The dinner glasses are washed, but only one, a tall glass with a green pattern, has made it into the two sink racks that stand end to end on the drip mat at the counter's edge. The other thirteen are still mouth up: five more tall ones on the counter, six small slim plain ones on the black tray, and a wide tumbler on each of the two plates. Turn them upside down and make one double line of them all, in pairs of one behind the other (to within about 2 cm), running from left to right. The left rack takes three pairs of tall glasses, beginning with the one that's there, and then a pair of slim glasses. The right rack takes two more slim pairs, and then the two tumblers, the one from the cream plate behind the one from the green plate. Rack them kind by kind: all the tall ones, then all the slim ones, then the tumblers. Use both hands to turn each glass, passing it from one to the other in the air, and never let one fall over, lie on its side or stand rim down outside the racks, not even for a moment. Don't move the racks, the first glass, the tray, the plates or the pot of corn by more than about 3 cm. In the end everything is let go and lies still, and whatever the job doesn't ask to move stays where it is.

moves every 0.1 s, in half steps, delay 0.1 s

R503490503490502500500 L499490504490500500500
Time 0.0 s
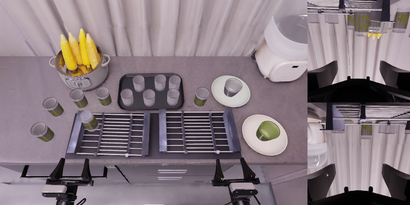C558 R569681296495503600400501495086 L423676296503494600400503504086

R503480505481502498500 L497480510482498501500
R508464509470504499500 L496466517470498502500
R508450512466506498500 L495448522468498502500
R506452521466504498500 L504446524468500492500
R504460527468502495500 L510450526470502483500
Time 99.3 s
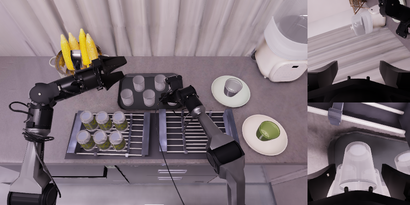C558 R520700378485585550404499474082 L476607346586510551477595521086

R502492507503500500490 L504504498
R502492507503500500494 L504506498
R502492504503500500492 L507508498501504498500
R502490504503500500494 L507506498
R499490504504500501492 L507504498
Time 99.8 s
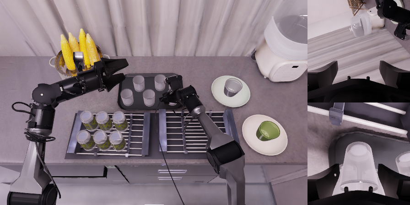C558 R521701379486585550403499474068 L477610346586510549477595522086

R499492504502500501494 L507506498
R499492502502500501478 L507506498500502497500
R500494500502500501480 L506504499
R500500497500500500487 L506504499
R500500497500500500487 L506506499501502498500
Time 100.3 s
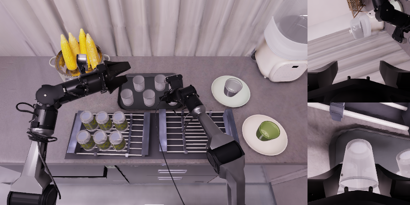C558 R521700380485584552403499474058 L478613345587510548477595522086

R498484499502500501487 L507504498
R499470502504500501490 L507504498
R499446502 L507506498501502496500
R498422499 L507506498
R495414493502502510490 L507504498501502496500
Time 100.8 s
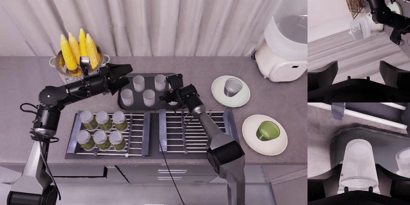C558 R521695380486585551403499474058 L480615345588510547477595522086

R494420485499506517490 L508504496
R492432475496510527490 L508504496501504498500
R490434471492514535490 L508506496
R486438470490518541490 L509506495
R484444466488518544490 L509508495
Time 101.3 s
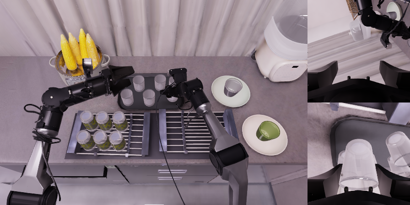C558 R520685376477584549403484482058 L481617345588510546478595523086

R479446465488520547490 L509508495
R479448462487520548490 L509506495500504497500
R478450464484520549490 L509504495
R478450467485520550490 L511504493
R475450467484520551490 L512508494
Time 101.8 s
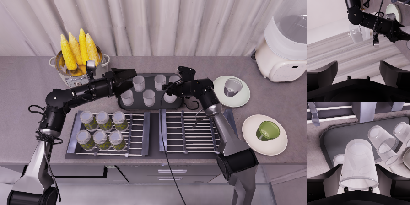C558 R518677370462580546410457499058 L483620345589510545478595523086

R475450467484520551490 L512508494
R473446470483522553490 L511506493
R473444470483522553490 L511506493503504497500
R473444470482522555490 L512504492
R471444472482520555490 L512504492
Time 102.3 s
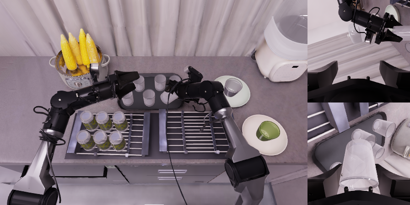C558 R516669364447573544426435519058 L484623345589510544478595523086

R473444473482520555490 L512506492
R473444473480520556490 L513506490
R475442474480520556490 L513504490
R473442476479520555490 L513504490
R473440476477520556490 L512504489501506498500
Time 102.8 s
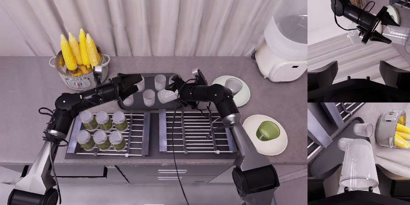C558 R514661358435561545452421537058 L486626345589510545478595523086

R475440474477520556490 L513504487501506498500
R476442475476518558490 L514506489500506497500
R478442477476518558490 L516506487
R479442478476518558490 L514506489
R482442478475518557490 L514506489
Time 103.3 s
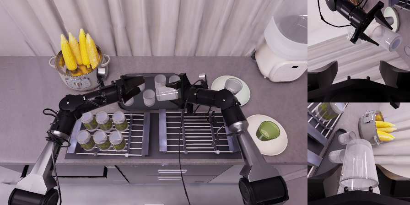C558 R512652354426546549482417552058 L488628345589510544479595523086

R482440478475516557490 L514506489
R482442478473516558490 L516506487
R484446479475514557490 L514504486501506498500
R485450483477512551490 L514504486501506498500
R486458486479508545490 L513500484501506498500
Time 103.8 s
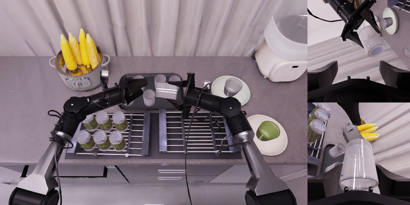C558 R511643350423532555513423562058 L490631345589510544478595523086

R484464487481506539490 L511500486501506498500
R483470486484502536490 L510498485501506498500
R482472488485500534490 L510496485501506498500
R480472486485500531490 L510496485501506498500
R480472486485498531490 L510496485501508498500
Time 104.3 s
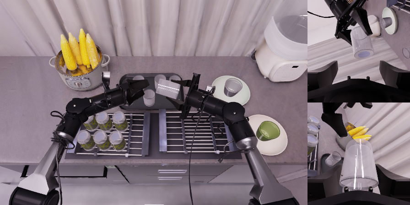C558 R512638348423524559529430565058 L491632345589510545478595523086

R480476486487498528490 L508496483501508498500
R479484491490496522490 L507494485501508498500
R479488494491494518490 L507494485500508497500
R481492495492492517490 L507494485498508499500
R481492495492492517490 L507494485498508499500
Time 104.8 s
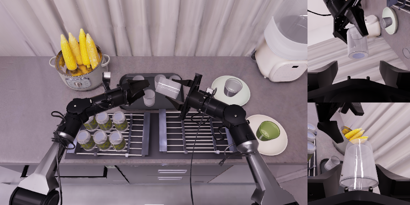C558 R512636347423521561534433566058 L492632345589509545478595523086

R481492495493492515490 L507496485500506500500
R483494496493492512490 L506496489
R485500496494494508490 L503496493
R488502498496496505490 L501496496
R494500501 L500496497
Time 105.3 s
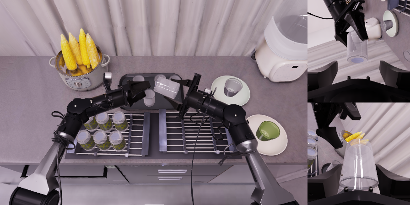C558 R510635347421518559537437568058 L493632343590509542479595523086

L498496499
hold
hold
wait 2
L527502511
L554502526
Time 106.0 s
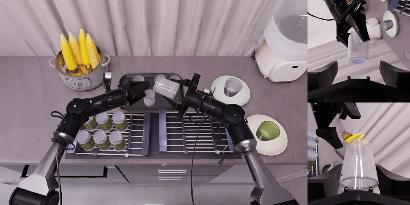C558 R509635347421517558537438569058 L493631343590509542479595525086

L563506533
L558516539
L542520537
L532516531497496500500
L517512524
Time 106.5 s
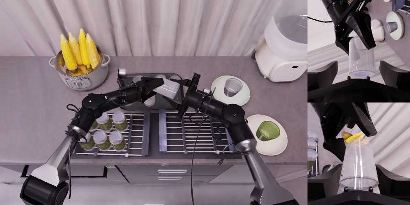C558 R509635347421517558537438569058 L505632347591509540480595524086

L507508516
L501504511500496500483
L498502509500496500483
L498502509500496500490
L498502509
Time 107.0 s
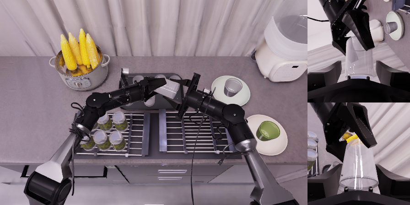C558 R509635347421517558537438569058 L506633348591509540480595524069

L499502507
L499502504
hold
L500500500500500500472
L500500500500500500472
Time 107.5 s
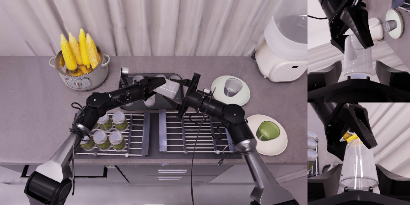C558 R510635347421517559537438569058 L506633349590509542479595524058

L500500500500500500484
L500500500500500500486
L500500500500500500486
L500500500500500500486
R500506500498498499527
R500512503498498496527
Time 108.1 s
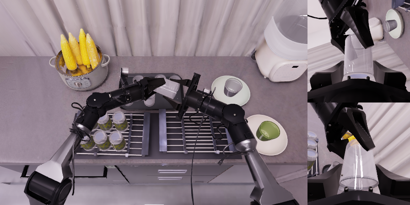C558 R510635347421517559537437569065 L506633349590509542479595523055

R502512501497500497518 L500492497501500498490
R500518500 L498480493504500495490
R515518491 L496478492
R528518481 L496480492
R549514465495498496500 L498480496506500499490
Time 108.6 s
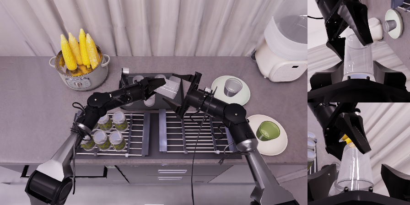C558 R512633347421517559538437568083 L506634350590509542479595524055

R562512452494498498500 L497480500510500503490
R550514461494498498500 L497480500510502503490
R542524477500496490500 L498486499515504507490
R539534490505496484500 L500490500517504511490
R538546507513494474500 L503494500523506516490
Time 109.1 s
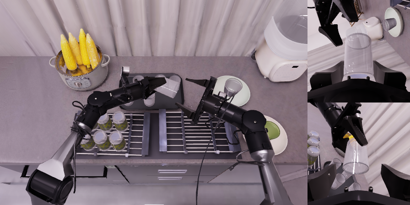C558 R523631340421517559536434566083 L506634351590511541476593529055

R533552516518492468500 L504496498525508517490
R526556529522490464500 L508498496526510519490
R521560540525490463500 L509500495526510521490
R517560549526490462500 L512502494526510521490
R514558553527488463500 L516502493526510521490
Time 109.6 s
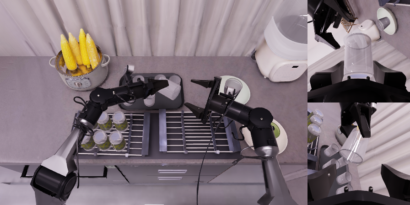C558 R529637344423524559515417553083 L508637351591518537466583544055

R511556553527488463500 L519502492528510520490
R510556554527488463500 L519504495528510520490
R508554553529488461500 L519504495529510521490
R508554553530486463500 L519502495529508521490
R507552552530486463500 L518502497528508520490
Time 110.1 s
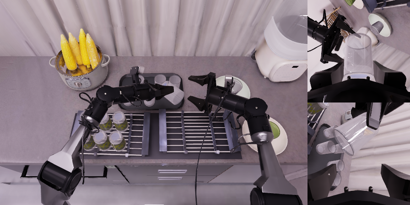C558 R531645354424530557488406533083 L513642350591528531459569560055

R505552551529486464500 L517500495528508520490
R505550548529486464500 L515500497528510520490
R505548548529486464500 L513502497529510521490
R503548547530484463500 L513500497529508521490
R502546545532484464500 L510500498529508521490
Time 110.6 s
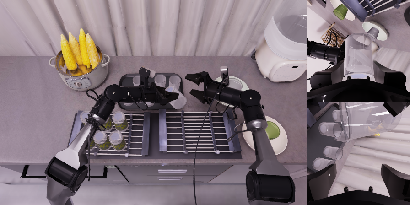C558 R532653364425535556464407510083 L517648348589538526456551574055

R500546544532484464500 L508498499528508520490
R502546542531484466500 L507498498528508520490
R500544541531484466500 L506498499528508520490
R500544538532482464500 L504498501529508521490
R498542537532482464500 L503500503529508521490
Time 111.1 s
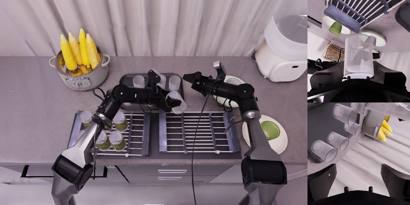C558 R533661373427540555444419485083 L519654346584550522458533584055

R497542536532482464500 L503502503529508521490
R496540533532482464500 L502506504529508521490
R496540533532482464500 L501508506529508521490
R496538530532482464500 L502516510528508523490
R496538530532482464500 L503522513526508521490
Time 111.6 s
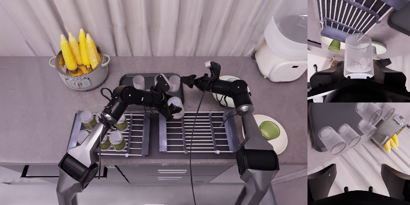C558 R534670381429545554431439460083 L520662344575563519464515592055

R494538526531482466500 L505536519524506522490
R494536526531482466500 L507548523524506522490
R495524516523488475500 L504528524520502514490
R494518513520490478500 L505530525518502509490
R494516513520490478500 L506536528518500507490
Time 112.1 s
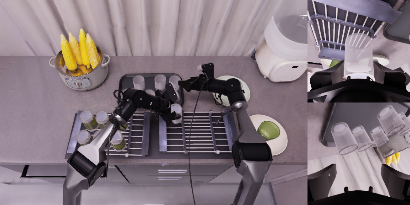C558 R534678386432550554427461443083 L522675344566573517472504596055

R493516515522488476500 L508548532517500508490
R493522518524488473500 L506552531515496504490
R493524518524488473500 L503544528514494501490
R493520515523490475500 L500528526515494497490
R494514511519490480500 L500512523514494496490
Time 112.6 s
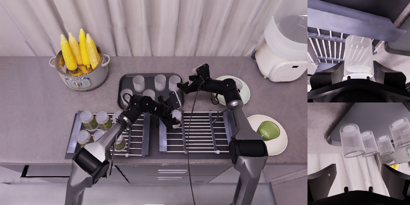C558 R533683389434552554429479433083 L522690345562577515475501597055

R495506509517492483500 L501502518509496495490
R495502506514494486500 L500496516509496495490
R496500505513496487500 L499492514508494496490
R495498503512498489500 L497490516508494496490
R496496502510498490500 L497488516508494496490
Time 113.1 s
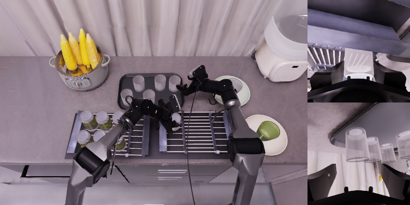C558 R533687391436553555432493427083 L523696345562577514476501597055

R496498502508498491500 L497494513507494498490
R496500502508498491500 L497500513506494499490
R497496500506498492500 L496500512506496499490
R497492500507500495500 L496500512506496499490
R498488499505500497500 L496500512506496499490
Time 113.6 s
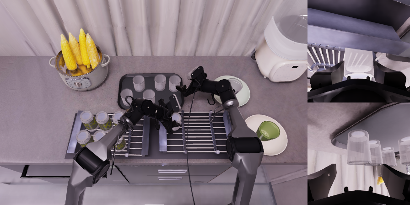C558 R533689392436554555433497426083 L523696345563577515476501597055

R497486497 L494500511504494501490
R497486497 L493500512504494501490
R497486497 L493498512504494501490
R497488497 L494500511503494500490
R498488496 L494498508
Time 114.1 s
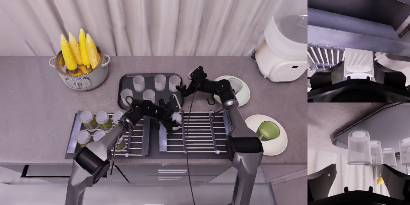C558 R532689393437554555433498425083 L523696346563576516475500597055

R498490496 L493498505
R501494496 L495500503
L496500502
hold
hold
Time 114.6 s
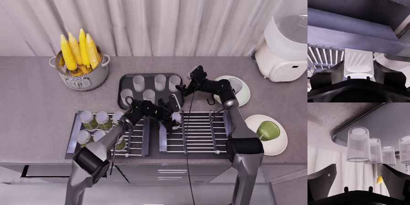C558 R532687392437554556433499426083 L523696346563576518474500596055

hold
hold
hold
R483518517 L500500500500500500516
R465536534 L500498500500500500516
R464538535 L500498500500500500512
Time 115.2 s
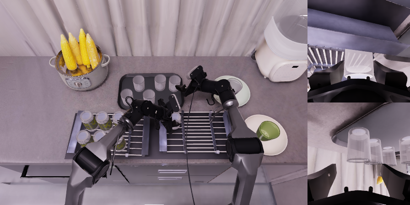C558 R532688393437554557433500426083 L522697346562576518473500596063

R461546535500500500500 L502494501
R464546535 L504494498
R471538533 L500484497
R477534528 L497476497
R488520518 L489456494
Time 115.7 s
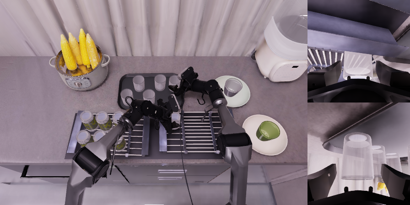C558 R523698399437554556434500425083 L522697346562577517473500596070

R494506511 L484436495
R499498507500502500494 L479430501
R501494506500502500494 L479434506502498494500
R499496504500502500492 L479444514500496490500
R499498504502500501494 L481452518499496489500
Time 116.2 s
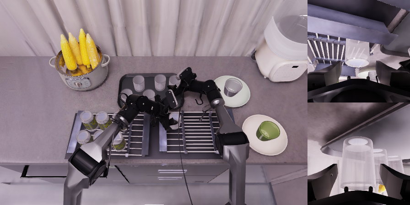C558 R523699400438554556433500426077 L518688347562576517473500596070

R497498503502500501492 L484454520499496486500
R497498503500500500494 L486452520498496483500
R499498502500500500492 L488456521497494482515
R499498502500500500494 L489458520497496482515
R500500500500500500478 L491460518498496483509
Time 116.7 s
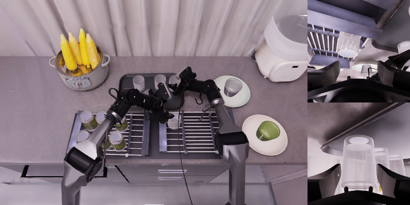C558 R523699401438554556433500426063 L513680352567571519468505595084

R500500500500500500480 L491462518499496482500
R501502498500500500486 L492464519499496482500
R501502498500500500486 L492462519498494480500
R500484500502500501486 L492460519498494480500
R500468503503502503490 L493460518498494480500
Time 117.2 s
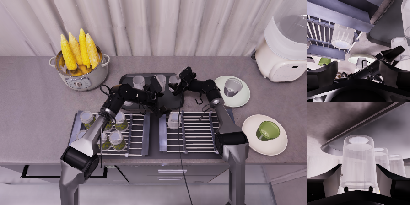C558 R523699401437554556433500426058 L510675356573565521464510593085

R502442501 L493460515498494480500
R500418500 L494462513498494480500
R507398495501506511490 L494460513498494480500
R513390490496512520490 L494458513499494479500
R517390488490518531490 L493456512499494479500
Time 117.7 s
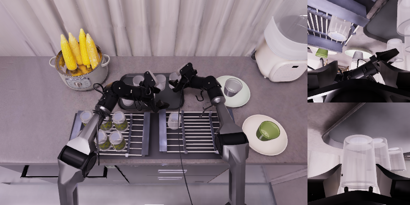C558 R522691401437554556431495428058 L507671360577559523460516590085

R520384488487520538490 L494456511501494480500
R516388490486522543490 L494458508499494482500
R506392489486522546490 L495462506498496480500
R499400489485522547490 L495462506498496480500
R494410488483520546490 L495462506498496480500
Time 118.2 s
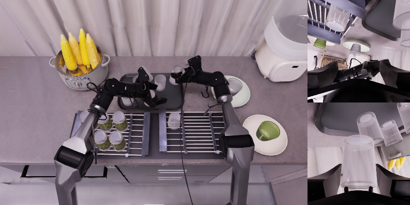C558 R524676399433546559426469441058 L505666362581553526458521588085

R493422487482520545490 L496464505498496480500
R496430486480520543490 L496462505498496480500
R496436486479520542490 L497462503498496480500
R494438485479518542490 L496462502496496479500
R494442482479518542490 L497464500496496479500
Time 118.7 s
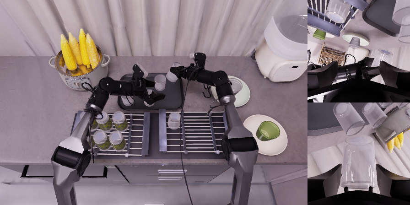C558 R522668396430540560431441458058 L503662363584546528457527586085

R492444481477516541490 L498464499496496479500
R494448479476516540490 L498464499498496480500
R493448477476516540490 L500464497498498480500
R495452475476516540490 L500464497498498480500
R495452475476516540490 L501464498497498482500
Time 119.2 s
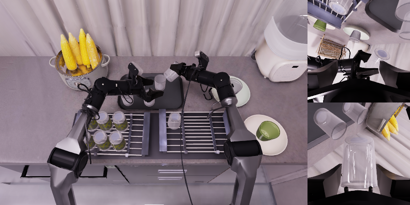C558 R520663392429535561443421479058 L501658364587540530456532584085

R495454475473516540490 L503464497495498481500
R496456473473516540490 L504464495495500481500
R497460472471514539490 L502464494496500479500
R497462472471514539490 L503464493495500478500
R497462472470514540490 L503466493495500481500
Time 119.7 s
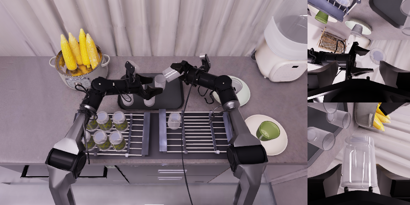C558 R519658386428532562462408503058 L501654364589533531457538582085

R497464469470514540490 L505464494495500481500
R497464469470514540490 L506464492495500481500
R497466469470512540490 L506464492496500479500
R497468469470512540490 L506466492494500479500
R498470468469512542490 L508466493495500481500
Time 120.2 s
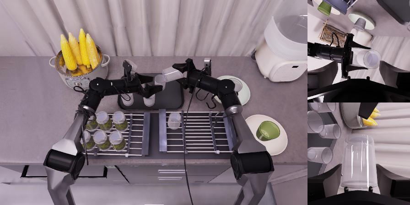C558 R519654381427528563486405527058 L501650364591527532459543580085

R498472468467512540490 L508466493495502481500
R498474468467510540490 L509466492496502479500
R498476468467510540490 L510466490495502478500
R498478468467510540490 L510466490494502479500
R498478470469510539490 L510466490495502481500
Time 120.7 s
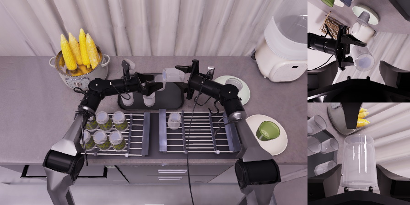C558 R519650375427525564513413548058 L502647364592520533461549578085

R499480473472508534490 L512468489497504482500
R496484476479506529490 L512470489497504485500
R495486481481504526490 L513472487497504485500
R495488481483502525490 L514474486497504485500
R495488481481502523490 L514472486497506485500
